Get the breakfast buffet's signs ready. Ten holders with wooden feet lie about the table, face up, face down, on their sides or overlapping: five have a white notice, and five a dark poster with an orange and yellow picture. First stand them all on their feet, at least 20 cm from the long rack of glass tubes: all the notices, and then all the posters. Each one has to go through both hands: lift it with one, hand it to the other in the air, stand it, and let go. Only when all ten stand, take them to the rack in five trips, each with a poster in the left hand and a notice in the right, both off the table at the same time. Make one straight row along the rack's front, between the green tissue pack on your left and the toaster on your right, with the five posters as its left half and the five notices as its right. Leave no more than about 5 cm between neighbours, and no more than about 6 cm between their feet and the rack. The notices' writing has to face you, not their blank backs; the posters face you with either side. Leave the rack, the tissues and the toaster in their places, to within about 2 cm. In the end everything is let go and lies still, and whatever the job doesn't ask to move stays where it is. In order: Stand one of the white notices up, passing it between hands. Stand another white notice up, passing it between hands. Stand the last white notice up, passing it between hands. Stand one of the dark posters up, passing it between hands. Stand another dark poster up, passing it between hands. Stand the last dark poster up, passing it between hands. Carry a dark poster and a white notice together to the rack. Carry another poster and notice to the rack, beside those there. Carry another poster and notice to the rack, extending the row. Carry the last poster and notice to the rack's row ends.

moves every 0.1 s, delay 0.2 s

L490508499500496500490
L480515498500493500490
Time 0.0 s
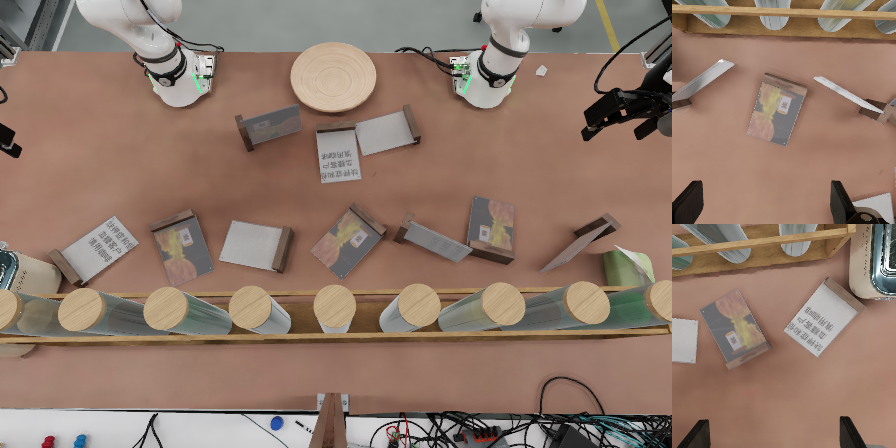C568 R351638339499600503400499507089e362592452 L615633344497600500400497496090e626590458

L469524497500489500482
L462530496500487500491
L462530497500487500492
L463531497500487500500
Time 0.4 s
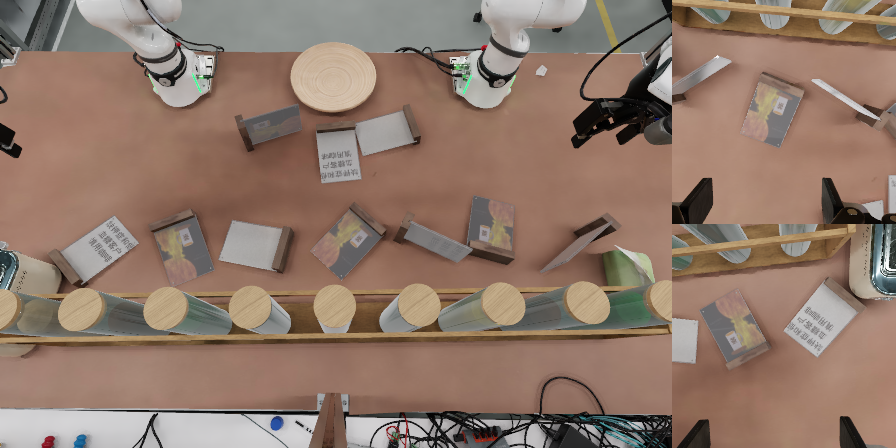C568 R351638339499600503400499507089e362592452 L610637343498600501401498489075e626590458

L464531497500487500500
L464532497500486500500
L474523498500490500500
L475524498499489500500
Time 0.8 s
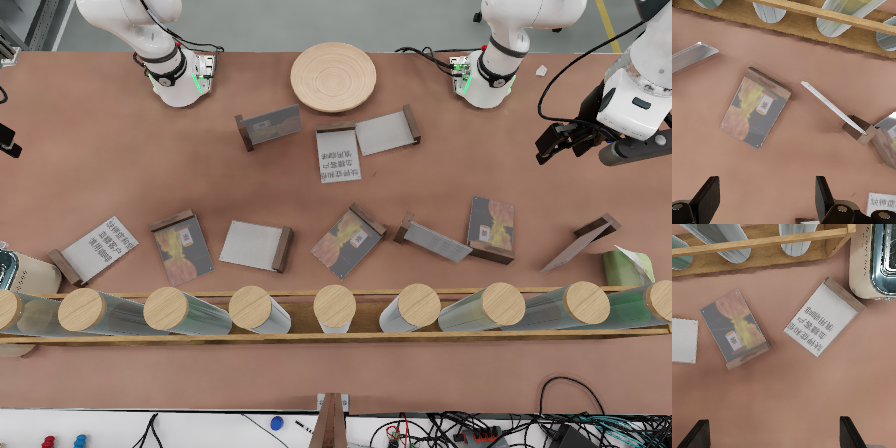C568 R351638339499600503400499507089e362592452 L599647342498600501403498476071e624590457

L474526497499488500500
L470530497499486500500
L476524498500490500500
L476526498500490500500
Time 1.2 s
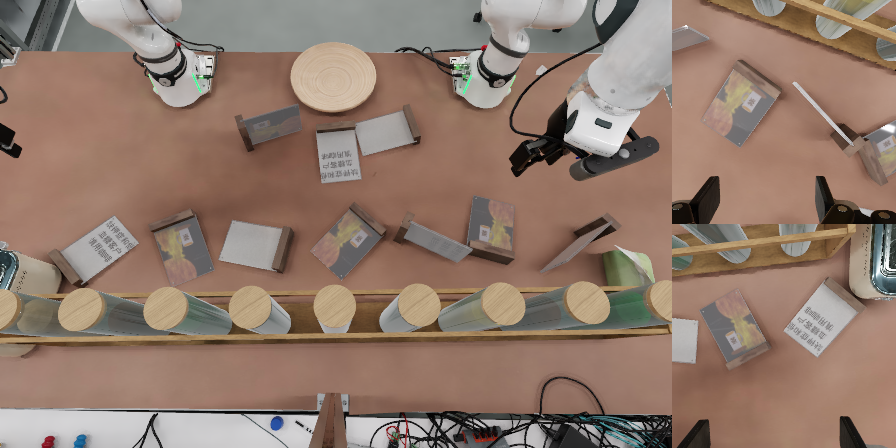C568 R351638339499600503400499507089e362592452 L591655341498600500407498465071e623591456

L476529497500489499500
L473533496499487499500
L479526497499491499500
L479528497499490499500
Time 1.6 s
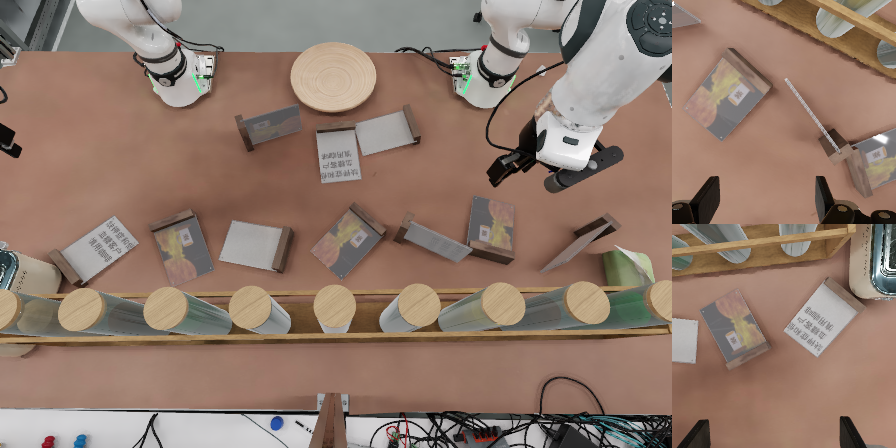C568 R351638339499600503400499507089e362592452 L583663341498600501411498454071e622591454

L480530497499489499500
L478535496499487498500
L484527497499491498500
L484530497499490498500
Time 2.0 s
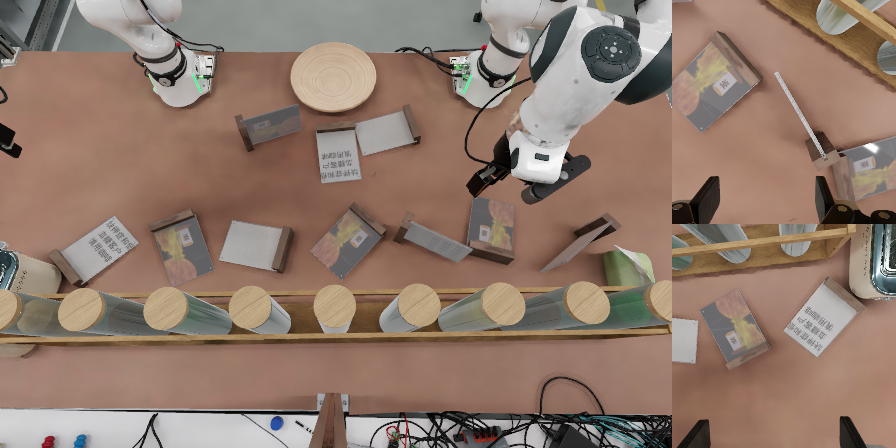C568 R351638339499600503400499507089e362592452 L576672340497600501417498444071e620592451

L485532496499489498500
L483537496499487497500
L488529497499491497500
L487532497499491497500
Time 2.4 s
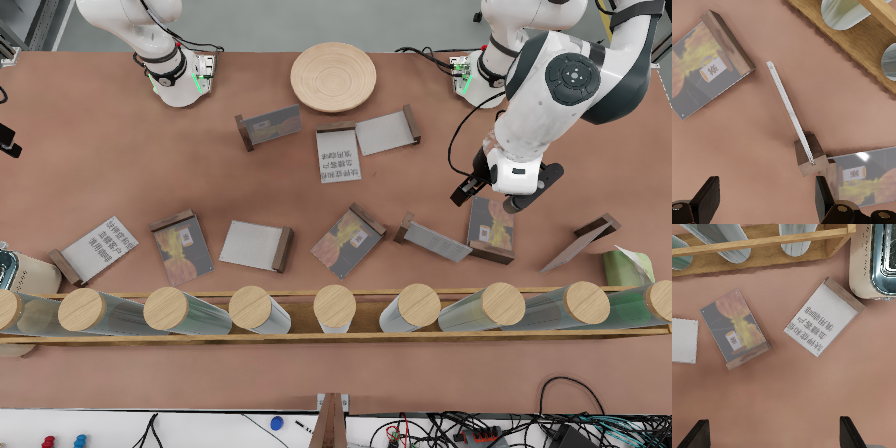C568 R351638339499600503400499507089e362592452 L570682340497600501424498435071e619593448

L487534496499489497500
L486539495498487497500
L490530496499491498500
L490533497499491498500
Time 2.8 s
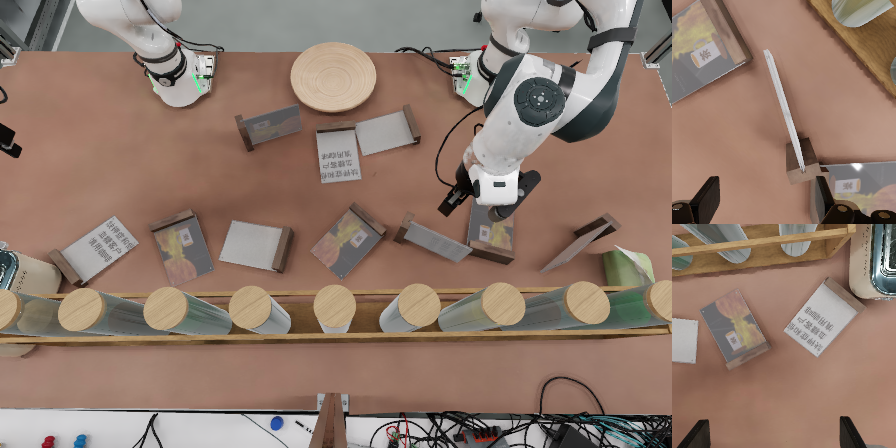C568 R351638339499600503400499507089e362592452 L566692340498600501432499427071e617595444

L491535496499489498500
L491537496498488497500
L493531497498491497500
L494528498499492498500
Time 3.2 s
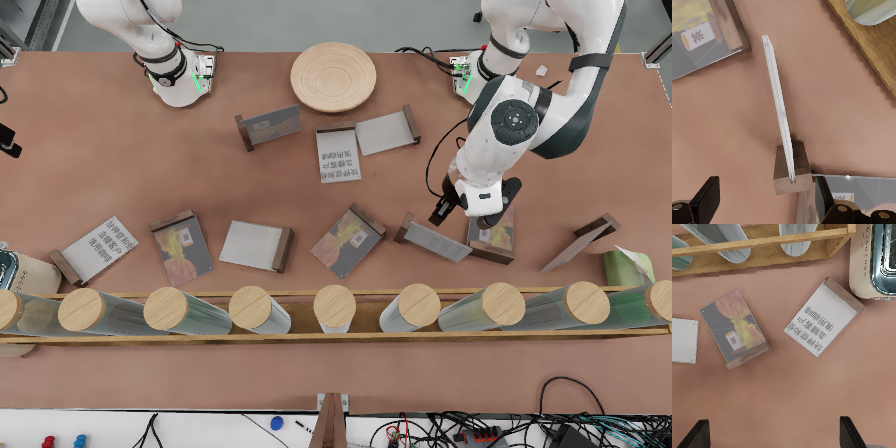C568 R351638339499600503400499507089e362592452 L562703339498600501440500420071e616597439

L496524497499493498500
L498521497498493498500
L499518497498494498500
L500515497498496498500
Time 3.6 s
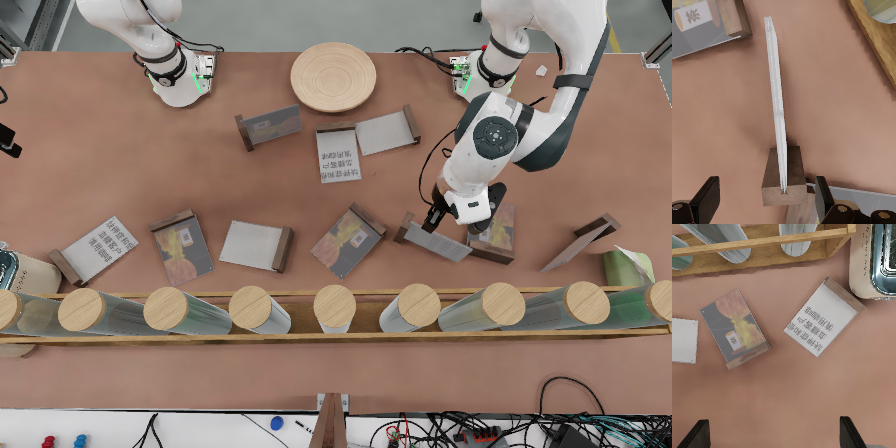C568 R351638339499600503400499507089e362592452 L559712339498600502448500415071e614599435

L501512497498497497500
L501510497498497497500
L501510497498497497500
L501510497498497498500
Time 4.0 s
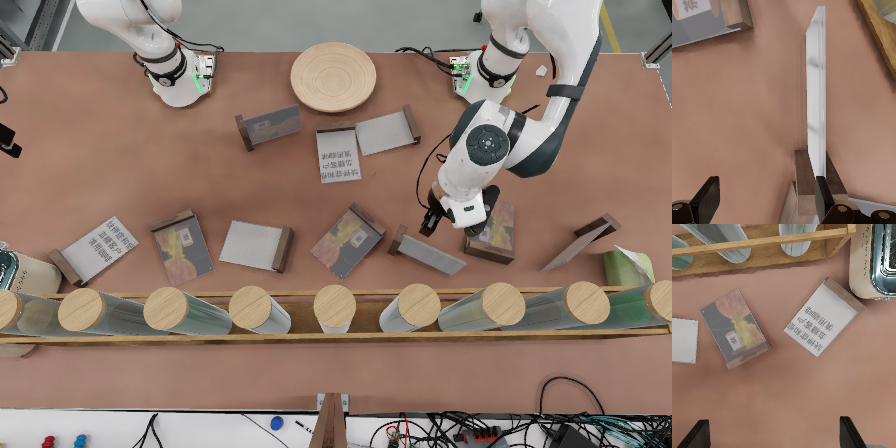C568 R351638339499600503400499507089e362592452 L558717339498600502452500412071e614600433

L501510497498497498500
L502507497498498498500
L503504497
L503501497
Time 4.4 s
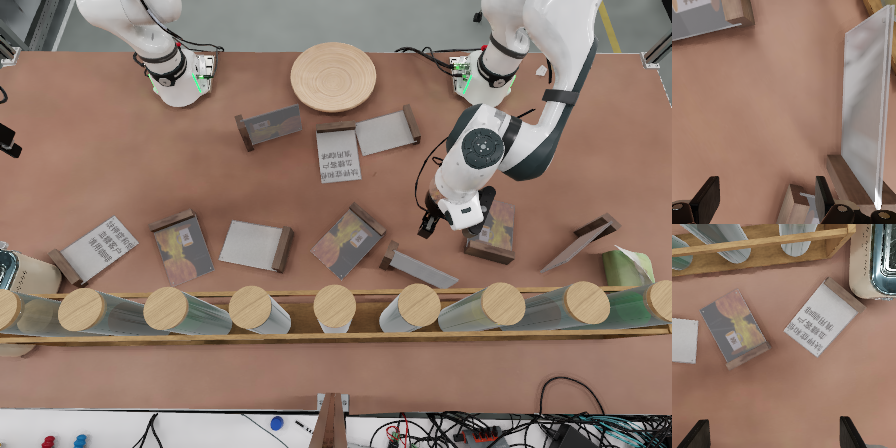C568 R351638339499600503400499507089e362592452 L558719339498600502455500411071e613601432

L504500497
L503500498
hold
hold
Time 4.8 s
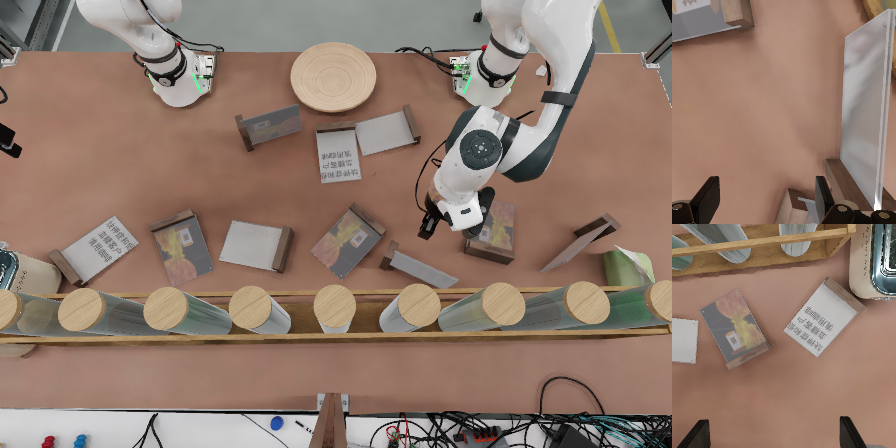C568 R351638339499600503400499507089e362592452 L558720338499600500455500411071e613601432

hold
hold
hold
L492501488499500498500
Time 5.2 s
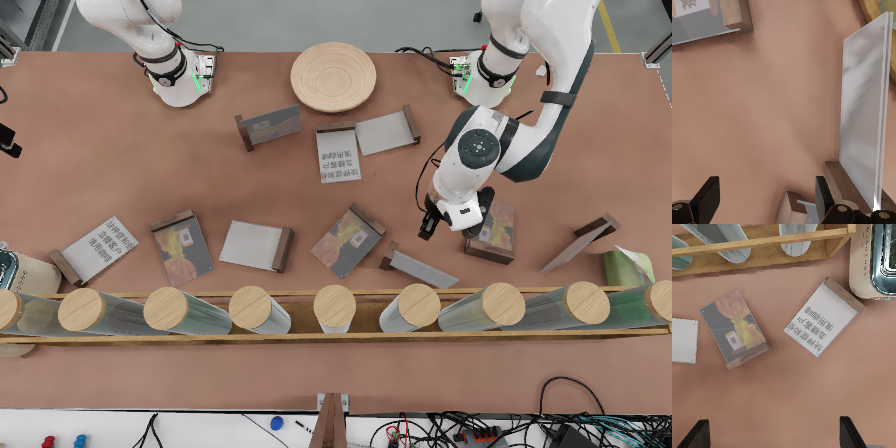C568 R351638339499600503400499507089e362592452 L558720338500600500455500411071e612601431

L484503476498500495500
L479504470498500495500
L472507463499500494500
L471510458499499493500
L474511460500499494500
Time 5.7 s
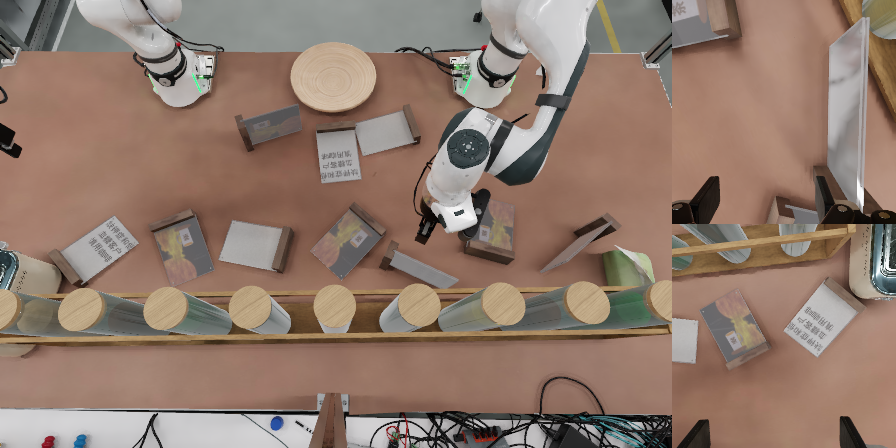C568 R351638339499600503400499507089e362592452 L556720334504600496455498411071e610603429

L476517460500499494500
L479524462500499494500
L488535470500499496500
L495544479
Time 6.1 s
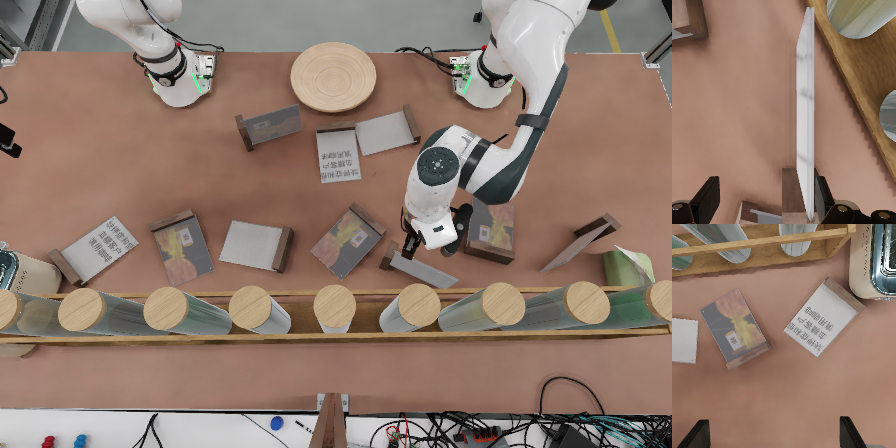C568 R351638339499600503400499507089e362592452 L549723324510599493455498411071e604611421

L500539487
L501525490
L499510492
L498500493501500500460
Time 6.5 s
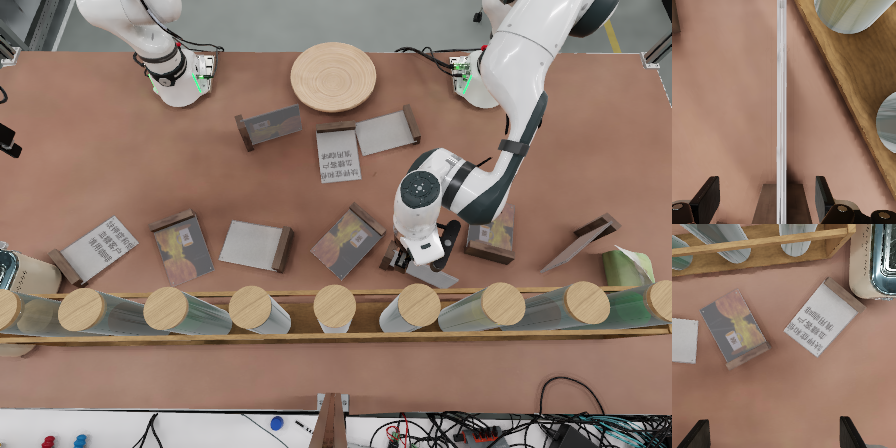C568 R351638339499600503400499507089e362592452 L547734320513599493456500410071e600619415

L497496494500500500460
L498498495501500500460
L499500498501500500460
L499502499502500499462
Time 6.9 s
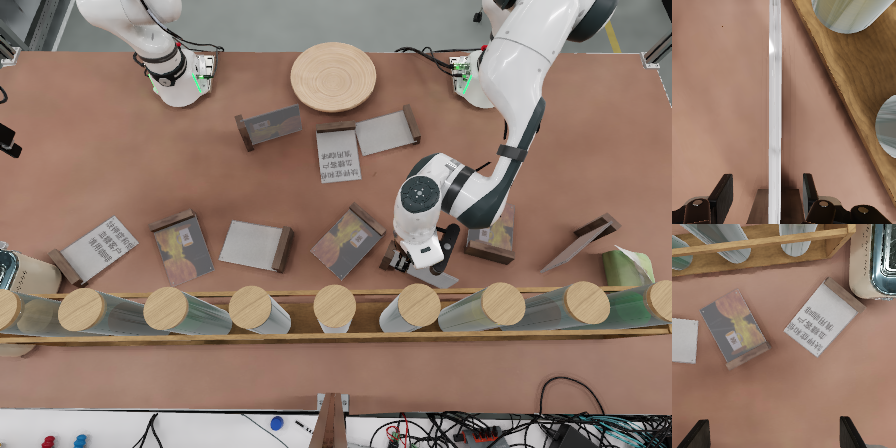C568 R351638339499600503400499507089e362592452 L547735318512599493456499410046e600620414

L499503500502500500473
L499503500501500500487
L499503501501501500493
L499503501500501501493
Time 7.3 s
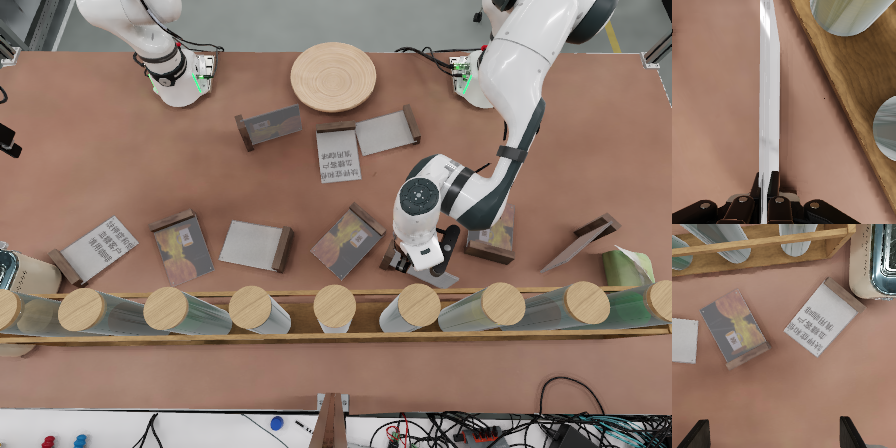C568 R351638339499600503400499507089e362592452 L547735318513599494456500410007e599621414

L499502501500501501493
L499502501
L499502501
L499502501
L499502501
R505501504498493497490 L498488502499502501493
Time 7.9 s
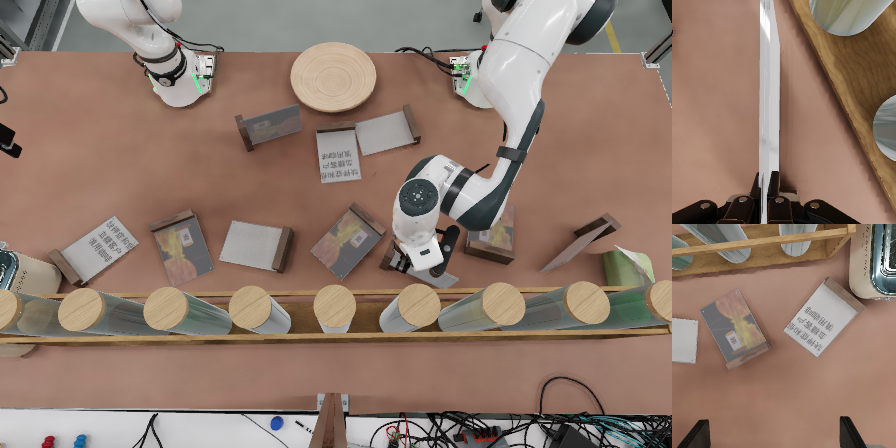C568 R351638339499600503400499507089e362592452 L547735317513599494456500410007e599621413

R510501508497486494490 L497473504499503500493
R510501508497486494491 L497472504499503500493
R514501512495484492495 L495458507496506500493
R516499516494482490500 L495447509494510499493
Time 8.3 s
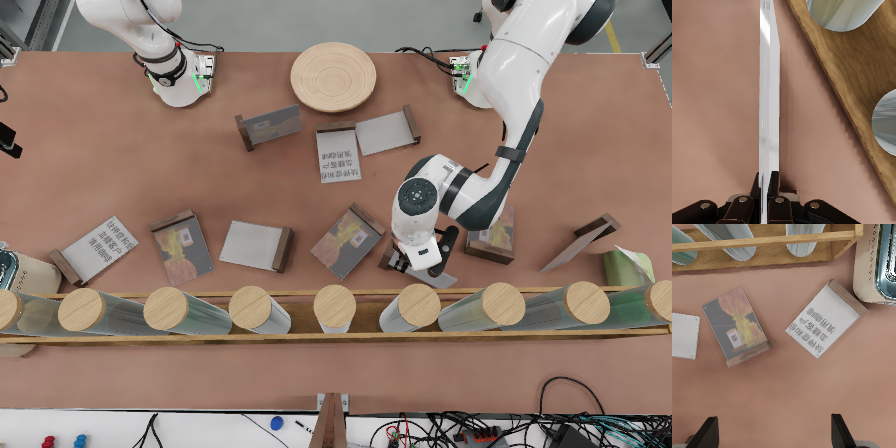C568 R352638339500600503400500501079e362592453 L546735318513599494454500411007e599621414

R514498516494484490495 L498449510494509499493
R515498518494483490500 L497446515492512498493
R516499519494482490500 L495446520491515498493
R516499517494484490500 L495452520491514498493
